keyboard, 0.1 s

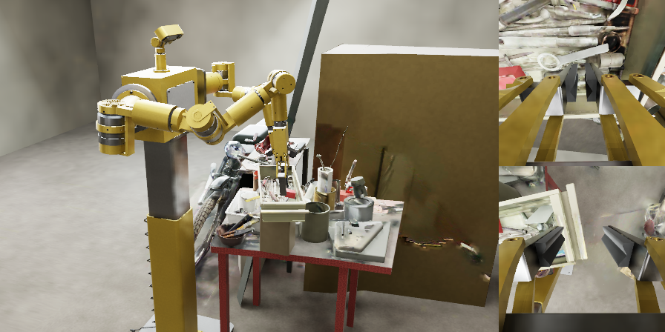R 120 626 1484, 8 100 -1, -17 0 -99, 54. L 145 733 1842, 22 98 -1, 3 0 100, 9. Camera 985, 0 34 94, 100 0 0

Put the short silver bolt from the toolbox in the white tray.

R> z2 L> f1
